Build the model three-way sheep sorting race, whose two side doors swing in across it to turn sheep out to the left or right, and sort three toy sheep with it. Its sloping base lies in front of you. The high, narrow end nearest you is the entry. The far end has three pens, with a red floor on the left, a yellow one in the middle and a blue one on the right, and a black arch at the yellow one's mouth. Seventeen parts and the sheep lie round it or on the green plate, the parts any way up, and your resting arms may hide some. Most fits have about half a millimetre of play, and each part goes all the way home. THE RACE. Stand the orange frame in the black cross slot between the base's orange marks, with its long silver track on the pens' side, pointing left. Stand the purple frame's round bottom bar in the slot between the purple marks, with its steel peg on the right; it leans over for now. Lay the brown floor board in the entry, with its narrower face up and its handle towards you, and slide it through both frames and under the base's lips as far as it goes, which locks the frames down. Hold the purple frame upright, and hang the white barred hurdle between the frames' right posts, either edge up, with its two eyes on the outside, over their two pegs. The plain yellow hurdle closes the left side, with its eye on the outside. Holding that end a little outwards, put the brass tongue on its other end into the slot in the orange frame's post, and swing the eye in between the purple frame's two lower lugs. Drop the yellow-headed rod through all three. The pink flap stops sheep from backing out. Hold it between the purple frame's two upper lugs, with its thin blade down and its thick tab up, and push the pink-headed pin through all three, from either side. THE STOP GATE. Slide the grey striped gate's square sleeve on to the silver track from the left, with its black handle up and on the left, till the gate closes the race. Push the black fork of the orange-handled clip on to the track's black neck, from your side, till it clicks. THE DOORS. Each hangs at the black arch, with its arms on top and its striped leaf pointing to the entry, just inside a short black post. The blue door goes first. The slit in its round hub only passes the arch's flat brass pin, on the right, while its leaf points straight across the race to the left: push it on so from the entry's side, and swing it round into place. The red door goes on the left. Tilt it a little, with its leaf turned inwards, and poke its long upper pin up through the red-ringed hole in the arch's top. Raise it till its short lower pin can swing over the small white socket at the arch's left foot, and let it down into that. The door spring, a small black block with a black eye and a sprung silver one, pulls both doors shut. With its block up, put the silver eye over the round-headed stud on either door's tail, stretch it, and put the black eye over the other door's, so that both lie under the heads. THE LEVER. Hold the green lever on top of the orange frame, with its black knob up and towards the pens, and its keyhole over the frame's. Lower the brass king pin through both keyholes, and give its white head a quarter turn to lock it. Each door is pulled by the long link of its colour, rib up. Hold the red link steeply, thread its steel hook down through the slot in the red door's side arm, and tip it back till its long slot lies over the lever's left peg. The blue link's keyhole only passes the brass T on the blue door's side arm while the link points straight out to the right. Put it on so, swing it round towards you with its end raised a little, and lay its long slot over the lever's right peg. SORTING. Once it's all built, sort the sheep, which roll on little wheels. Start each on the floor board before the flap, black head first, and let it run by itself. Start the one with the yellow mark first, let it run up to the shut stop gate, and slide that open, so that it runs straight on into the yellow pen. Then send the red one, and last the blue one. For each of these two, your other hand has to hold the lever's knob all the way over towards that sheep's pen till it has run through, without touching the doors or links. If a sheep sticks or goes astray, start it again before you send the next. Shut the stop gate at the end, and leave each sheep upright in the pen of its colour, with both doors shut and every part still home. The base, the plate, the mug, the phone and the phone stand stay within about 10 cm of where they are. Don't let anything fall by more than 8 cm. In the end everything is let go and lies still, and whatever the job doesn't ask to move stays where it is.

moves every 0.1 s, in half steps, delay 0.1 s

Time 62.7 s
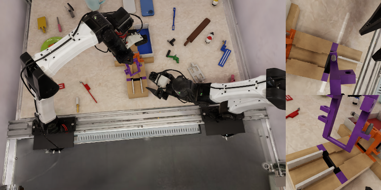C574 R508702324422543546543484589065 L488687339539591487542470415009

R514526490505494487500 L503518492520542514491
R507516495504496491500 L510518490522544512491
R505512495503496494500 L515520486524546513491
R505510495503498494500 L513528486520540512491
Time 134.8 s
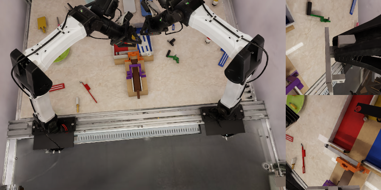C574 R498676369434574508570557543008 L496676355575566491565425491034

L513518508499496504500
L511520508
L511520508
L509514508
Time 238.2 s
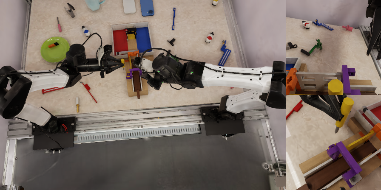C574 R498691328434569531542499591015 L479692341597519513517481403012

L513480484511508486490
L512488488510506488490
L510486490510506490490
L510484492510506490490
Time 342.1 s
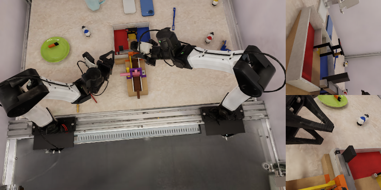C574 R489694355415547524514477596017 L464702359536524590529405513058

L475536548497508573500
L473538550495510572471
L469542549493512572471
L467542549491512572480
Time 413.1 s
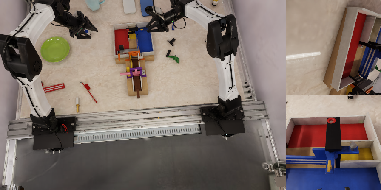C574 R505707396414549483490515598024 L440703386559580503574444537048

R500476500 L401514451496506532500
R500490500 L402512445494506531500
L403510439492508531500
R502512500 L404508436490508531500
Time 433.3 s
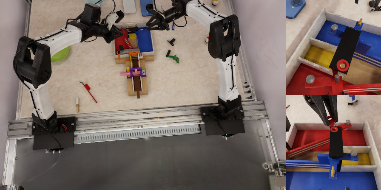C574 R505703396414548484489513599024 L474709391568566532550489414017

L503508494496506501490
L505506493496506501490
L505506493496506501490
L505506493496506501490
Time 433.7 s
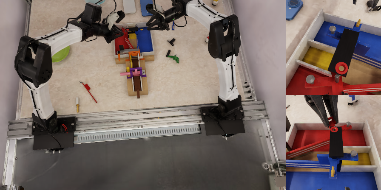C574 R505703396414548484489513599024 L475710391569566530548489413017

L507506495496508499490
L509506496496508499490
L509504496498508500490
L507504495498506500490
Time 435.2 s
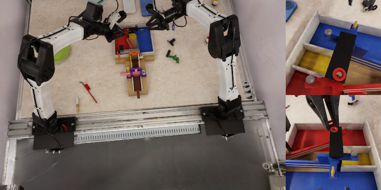C574 R505703396414548484489513599024 L477710392571566526544488411017

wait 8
L500498502500500498490
hold
L500498502503500496490
hold
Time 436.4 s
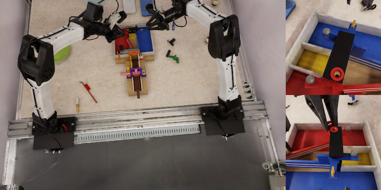C574 R505703396414548484489513599024 L477710391571566526544488411017

hold
L496502501
L494504499
L494504497
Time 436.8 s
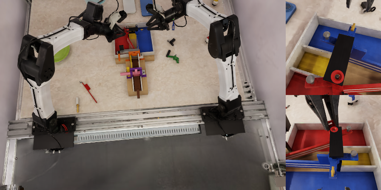C574 R505703396414548484489513599024 L477710392572565526543488411017

L496504497
L496502497
L496502497
L496502497
L498502498
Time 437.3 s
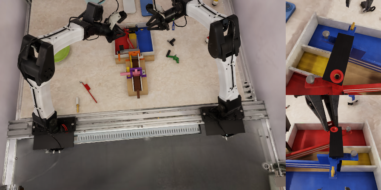C574 R505703396414548484489513599024 L477711391572565526543488411017

hold
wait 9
L496496499
L492494501500498498490
L492494501
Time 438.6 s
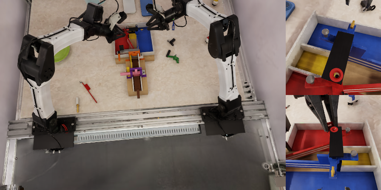C574 R505703396414548484489513599024 L477711391572565526543488410017

L494494501
L496496501
L498496500
hold
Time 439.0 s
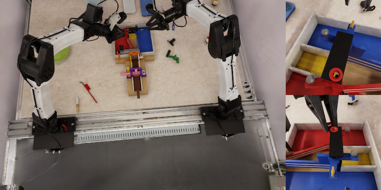C574 R505703396414548484489513599024 L477711391572564526543489410017

hold
hold
hold
hold
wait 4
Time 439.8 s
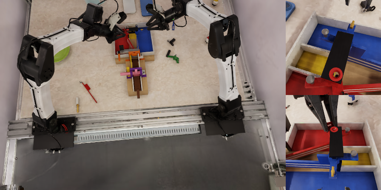C574 R505703396414548484489513599024 L477711391572564527543488411017

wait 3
L500496502
L498498502500500498490
L498498502
L498498502
L500496502
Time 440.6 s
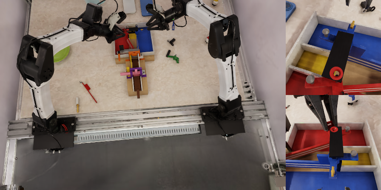C574 R505703396414548484489513599024 L477711391572564527544488411017

L502496502501500496490
L504496503
L502496502
L503496505
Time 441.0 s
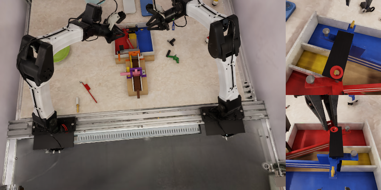C574 R505703396414548484489513599024 L477710391573563526543487411017

L503494505505498497490
L503494505505498497490
L501494504
L503494505505498497490
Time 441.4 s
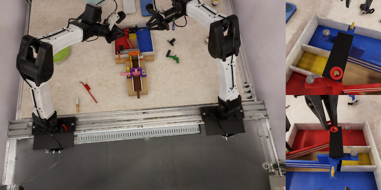C574 R505703396414548484489513599024 L477710391573562527544487411017

L503494505
L503494505505498497490
L504494503
L502494502
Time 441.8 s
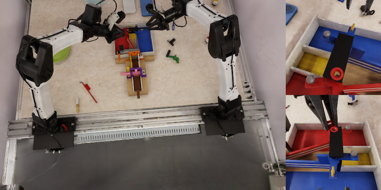C574 R505703396414548484489513599024 L477710391574561528544487411017

L502494500
L502494500
L502494500
L502494500
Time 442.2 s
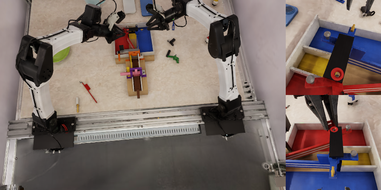C574 R505703396414548484489513599024 L477710391574561529545487411017

L502494500
L502494500
L502494502
L500494502
L500494502
L500494502
L502494502
L502496502
L502496502
L502494502501500496490
L504492503
L504492503503500494490
L504490503
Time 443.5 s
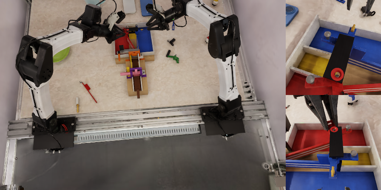C574 R505703396414548484489513599024 L477710391574561529545487412017

L504490503503498494490
L506488503503498494490
L506486503503498494490
L506484503505498495490
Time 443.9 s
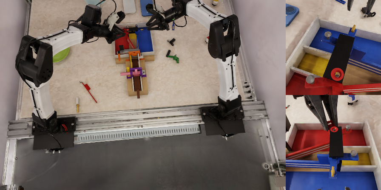C574 R505703396414548484489513599024 L477710391574560530546487412017

L506482503505498495490
L506482503505500495490
L506482503505500495490
L506482503505502495490
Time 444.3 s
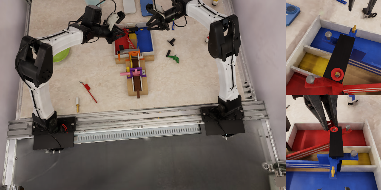C574 R505703396414548484489513599024 L477710391574560530547487413017

L506482503505502495490
L506482503505502495490
L506482503505502495490
L506482503505502495490
L506482503505502495490
L506484503505502495490
L506484503505502495490
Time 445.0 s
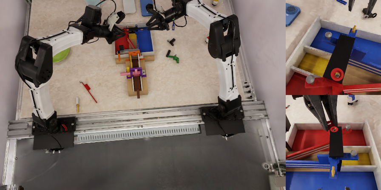C574 R505703396414548484489513599024 L477709391574559531547488413017

hold
L504502501
L502502498
L504502499
L504502499
L502502500
L502502500
hold
L502502498
hold
L502502500
L500500502499502496490
hold
L498500502
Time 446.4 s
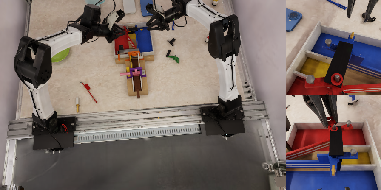C574 R505703396414548484489513599024 L477707392575558532547488412017

hold
L502500502503502496490
hold
L502500502503502494490
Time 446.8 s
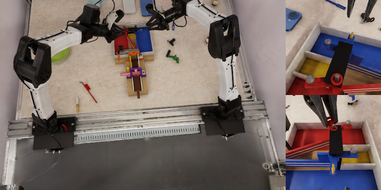C574 R505703396414548484489513599024 L477707392575558531546487412017

L501498504
L503498505503502494490
L504496503505502495490
L505496505505502495490
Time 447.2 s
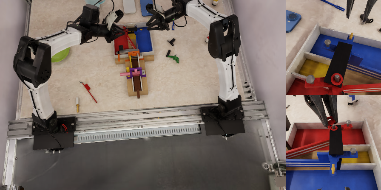C574 R505703396414548484489513599024 L477708392577556531545486412017

L504498503505504493490
L504500503505504493490
L504500503506504491490
L504500503505502493490
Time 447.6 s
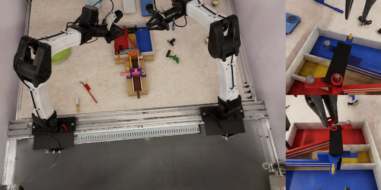C574 R505703396414548484489513599024 L477708392579553531544487411017

L504498503505502493490
L506496503505502493490
L504500503505502493490
L502504502503504492490
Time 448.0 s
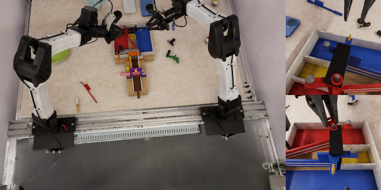C574 R505703396414548484489513599024 L477708392581550531543487411017

L502504502503502494490
L502506502
L502506502
L502504502
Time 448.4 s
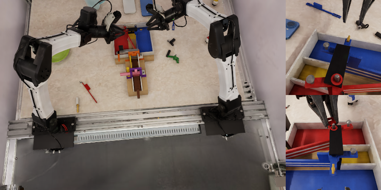C574 R505703396414548484489513599024 L477708392582548530541486410017

L502504502
L502504500
L502504502
L502504500
L502504502
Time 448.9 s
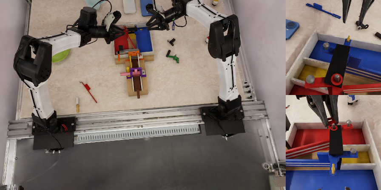C574 R505703396414548484489513599024 L477708392583547530541486410017

L502504502
L502504502
L502504502
L500504502
L499504504
L497504504
L497504504
L498504502
L498506502
L498506500
L498506500
L498508500
L496508499
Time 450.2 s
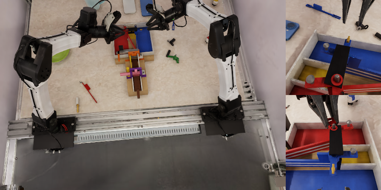C574 R505703396414548484489513599024 L477708392583547530541487410017

L496510499
L496510499
L496512499
L496512499
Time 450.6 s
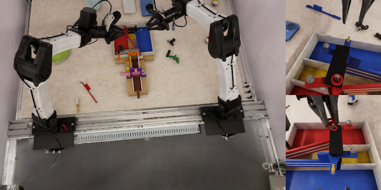C574 R505703396414548484489513599024 L477708392583546531541487410017

L496514499
L496514497
L496516497
L496516497
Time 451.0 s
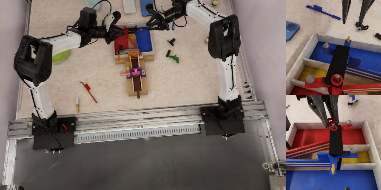C574 R505703396414548484489513599024 L477708392583546531541487410017

L496516499
L496516499
L496514499
L496514499
L496514499
L496514499
L496514499
L496514499
L496514499
L496514499
L496514499
L496512499
L496516497
L499518496497498506490
L499518496
L499518496497498506490
L496518497499498506490
L497518495501498506490
L497518495501498506490
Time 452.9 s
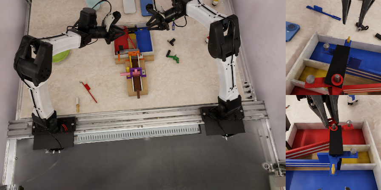C574 R505703396414548484489513599024 L477708392583545531541487410017

L497516495499498506490
L499516496497500506490
L499516496497500508490
L497516495497500508490
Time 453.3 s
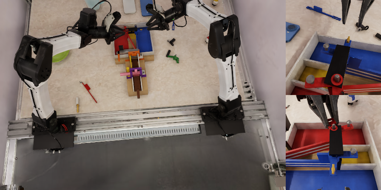C574 R505703396414548484489513599024 L477708392584545531541488409017

L497516495497500508490
L499514496495500507490
L499510496493500505490
L498508498493500503490
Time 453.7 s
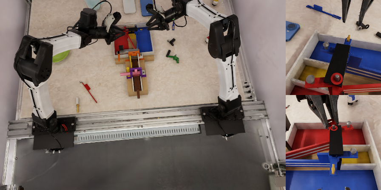C574 R505703396414548484489513599024 L477709392583547532541489409017

L498506498492500501490
L498506498492498499490
L498506498492498499490
L498506498492498499490
L498506498494498499490
L498506498494498497490
L498506498494500497490
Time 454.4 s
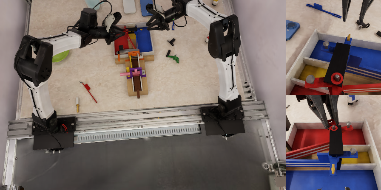C574 R505703396414548484489513599024 L477709392583547532541489410017

L498506500
L498506500498500498490
L498502498
L499506496
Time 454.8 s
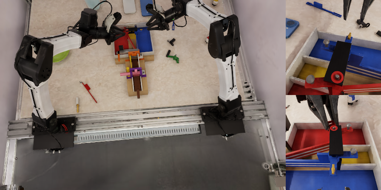C574 R505703396414548484489513599024 L477710392582547531541487410017

L498502498
L500500498
L498498498
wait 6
L496498499502504500490
hold
hold
L498500498500506500490
L500500498500508500490
L501500496500510498490
L501500496498510498490
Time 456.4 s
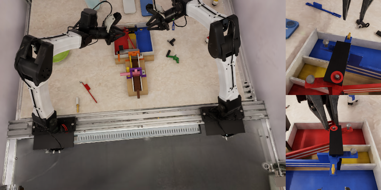C574 R505703396414548484489513599024 L477710392583547530540487409017

L501500496498510498490
L501500494498510500490
L501500494498512500490
L501502492498512500490
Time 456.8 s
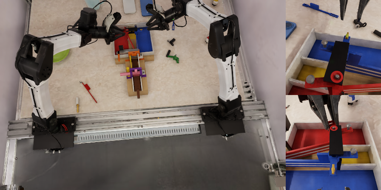C574 R505703396414548484489513599024 L477710392584546528537487408017

L501502492498516500490
L501502494498516498490
L501502494498520498490
L501502494498520498490
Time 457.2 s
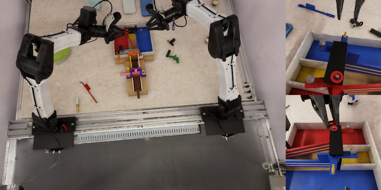C574 R505703396414548484489513599024 L477710392586545522531487406017

L501502492498520500490
L499502492498518500490
L499502494498518500490
L499502496498518498490
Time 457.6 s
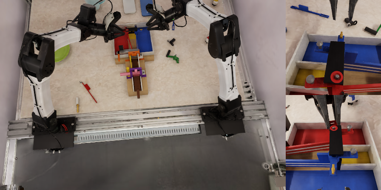C574 R505703396414548484489513599024 L477710392588545516524487404017

L499502496498516498490
L499502494498514498490
L499502494498514500490
L499502494498514500490
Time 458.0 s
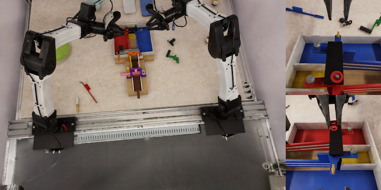C574 R505703396414548484489513599024 L477710393589543510517487402017

L500500498498512500490
L500498500498510498490
L500498500498508500490
hold
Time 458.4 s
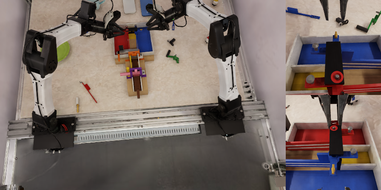C574 R505703396414548484489513599024 L477710393590543505512486402017

hold
hold
hold
hold
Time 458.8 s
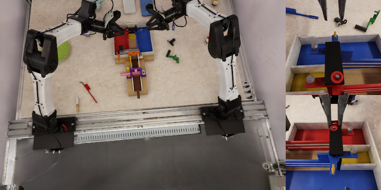C574 R505703396414548484489513599024 L477710393590543504511487401017

L500500498500500500516
L500500498498500500516
L498498498498500500514
L496494499
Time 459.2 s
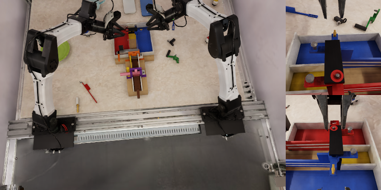C574 R505703396414548484489513599024 L477711393590544503510485402031

L494484499
L492482501
L488480500
L484478501
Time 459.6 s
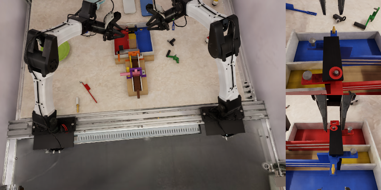C574 R505704396414548484489513599024 L477712392590544502510484402031

L479474502
L477472502
L476468498
L476464496505502495500
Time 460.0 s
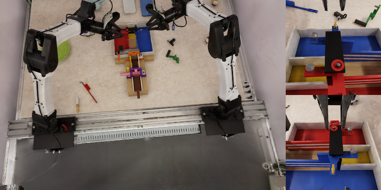C574 R505704396414548484489513599024 L474712393589545503511484402031

R508506503487510494522 L466454496505502495500
R515514505474518485522 L456442498507500493500
R521520508463526479515 L462440497507500493500
R524522511456532474500 L476436496508502491500
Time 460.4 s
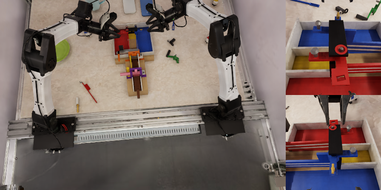C574 R505704396414549484492518598045 L470714393588547503513483402031

R528522515452536471500 L493438493508504491500
R529520520453540469500 L502444488508506491500
R531522518453540469500 L504444491508506489500
R532528514451542469500 L503444492510504490500
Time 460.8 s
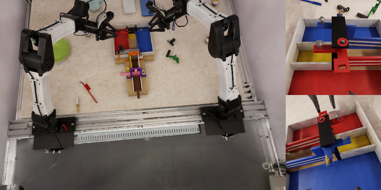C574 R508705397418556486509536593045 L467713393588547504513483402031

R532530512451542469500 L503446494508504489500
R534528512451544469500 L503460496507502493500
R536526513453544469500 L502482500
R536526513453544469500 L500506502
